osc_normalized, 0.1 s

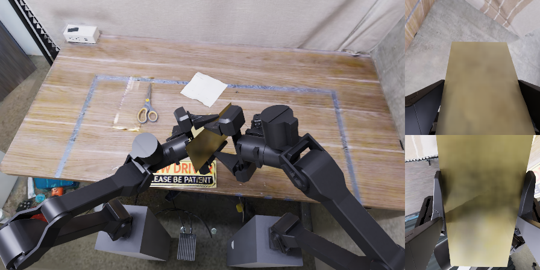R 174 -16 303, 37 79 -48, -39 -34 -86, 85. L 212 -30 287, 45 -88 14, 40 34 85, 78. Camera -103 3 838, 48 1 -88, 7 -100 2

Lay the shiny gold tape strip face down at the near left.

[-0.007, -0.023, 0.023, 0.007, -0.007, 0.004, -1.00, 0.033, 0.024, -0.018, 0.044, -0.032, 0.038, -0.66]
